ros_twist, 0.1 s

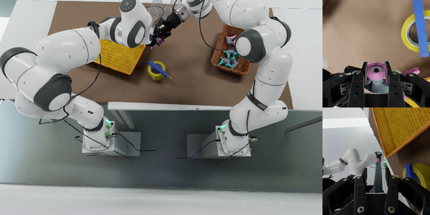R 439 79 203, -57 75 -33, 13 -31 -94, 41. L 407 46 208, 25 -34 -91, -54 73 -42, 32. Camera -278 19 1054, 33 1 -94, 3 -100 0

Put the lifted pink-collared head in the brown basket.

right_twist: {linear: {x: 0.003, y: -0.001, z: 0.000}, angular: {x: 0.02, y: 0.02, z: 0.04}}
right_gripper: {position: 0.000}
left_twist: {linear: {x: 0.000, y: 0.000, z: 0.000}, angular: {x: 0.00, y: 0.00, z: 0.00}}
left_gripper: {position: 0.000}
